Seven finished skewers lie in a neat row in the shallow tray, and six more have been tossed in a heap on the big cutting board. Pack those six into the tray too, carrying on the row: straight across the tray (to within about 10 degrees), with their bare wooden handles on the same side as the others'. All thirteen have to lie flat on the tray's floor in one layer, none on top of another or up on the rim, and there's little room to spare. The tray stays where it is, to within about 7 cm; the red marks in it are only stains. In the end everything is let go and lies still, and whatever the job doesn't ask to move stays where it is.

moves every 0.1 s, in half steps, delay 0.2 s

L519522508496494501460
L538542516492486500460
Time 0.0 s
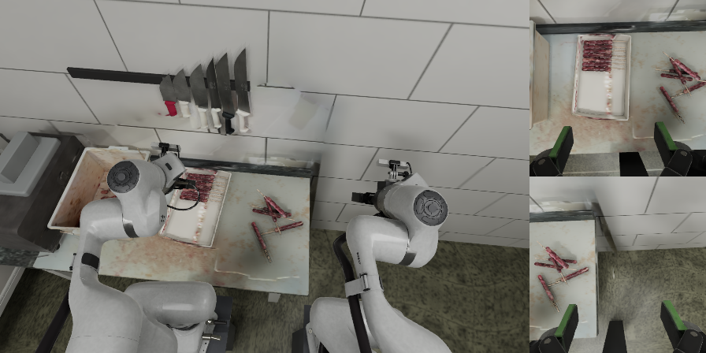C558 R585700356505586551599500490091e556661207 L428705371503589546600501491089e432658222

L539542518492486500460
L550550525490482498461
L557556530490480498471
L565564534489476496480
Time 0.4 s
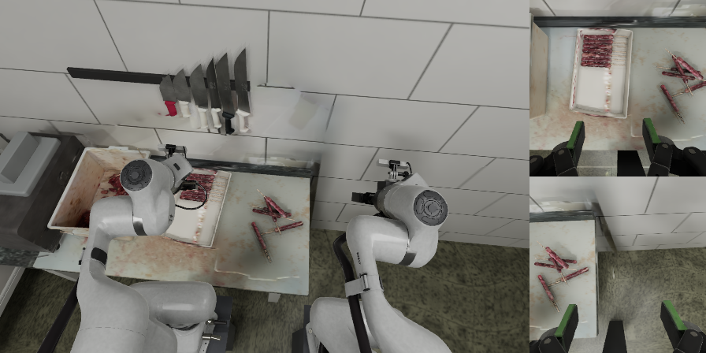C558 R585700356505586551599500490091e556661207 L433711372499591542600502497054e434655225

L551552529491482496490
L553554529491480496500
L555554532491478496500
L565560534489476496500
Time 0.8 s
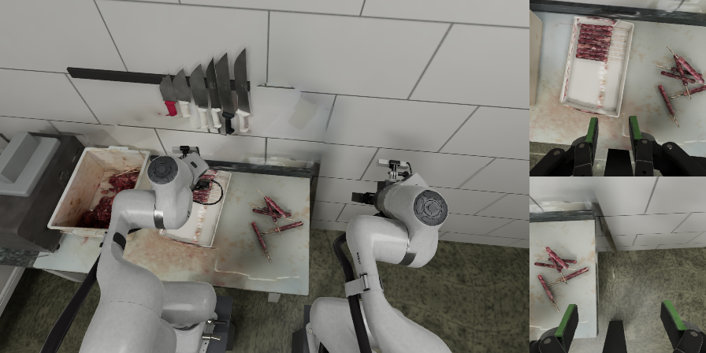C558 R585700356505586551599500490091e556661207 L440719375496593537600502505039e436649232

L551544531491482496500
L554546536491480494500
L555548538489478494500
L565556540489476494500
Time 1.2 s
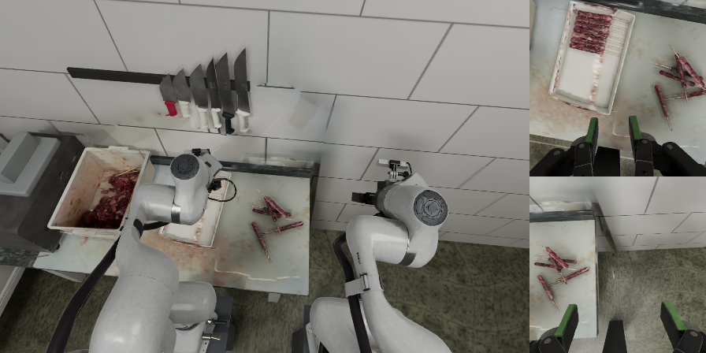C558 R585700356505586551599500490091e556661207 L447728377493595532599503513039e439644240

L554542536491480494500
L557546538491480494500
L561550539489478492500
L569558541488476491500
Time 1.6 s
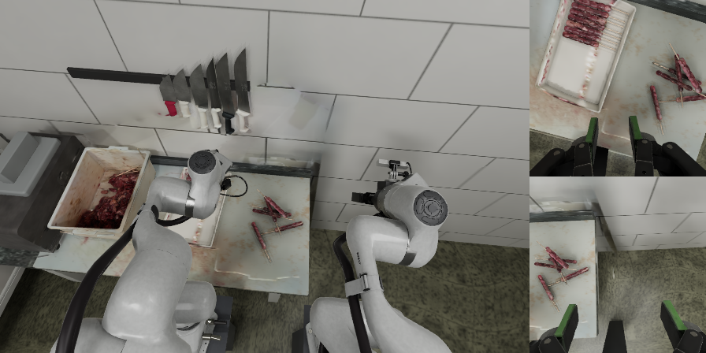C558 R585700356505586551599500490091e556661207 L454736380492596526597503522039e441639251

L558546536491480492500
L561548539489480492500
L563552540489478492500
L569558541489476492500
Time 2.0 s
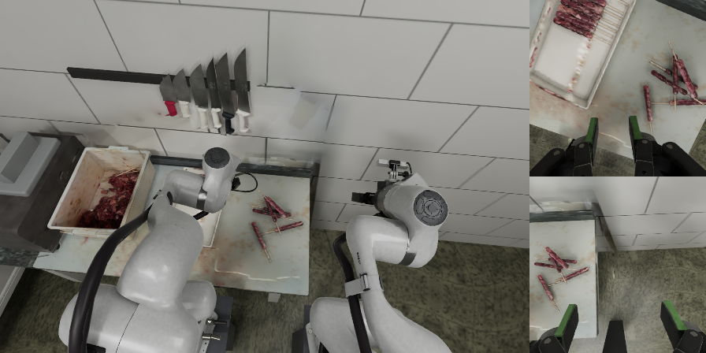C558 R585700356505586551599500490091e556661207 L462744383491598520595502531039e443635263

L558546536491482494500
L557550538491480494500
L559554543491480494500
L564560546491476494500
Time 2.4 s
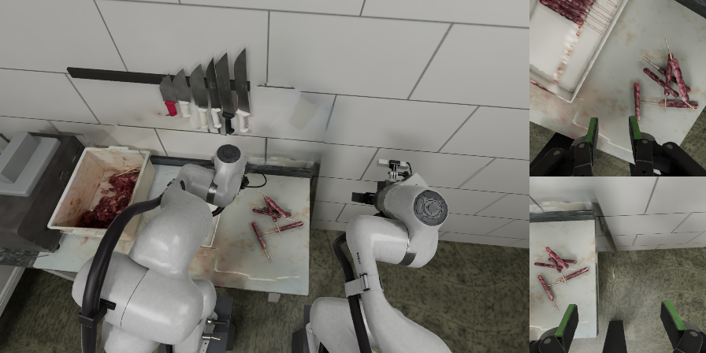C558 R585700356505586551599500490091e556661207 L470752386493599513592501540039e444634276

L553548540493482494500
L557552542493482494500
L561556543493480493500
L568562545491478492500
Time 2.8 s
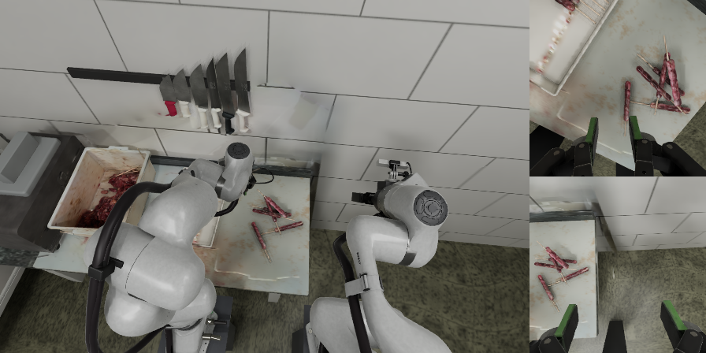C558 R585700356505586551599500490091e556661207 L477760389495600507587501548039e444634290

L557550538493482493500
L559552541493482493500
L562556544493480493500
L570562545491478492500
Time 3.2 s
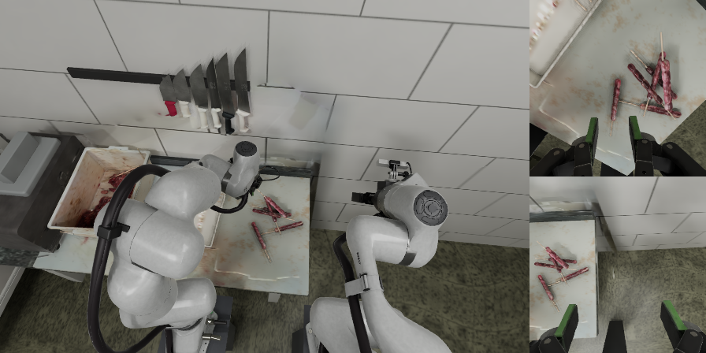C558 R585700356505586551599500490091e556661207 L484769392497600502583501556039e442636304

L562550537493482493500
L564556538495484493500
L563560540497486493500
L569566543497484495500
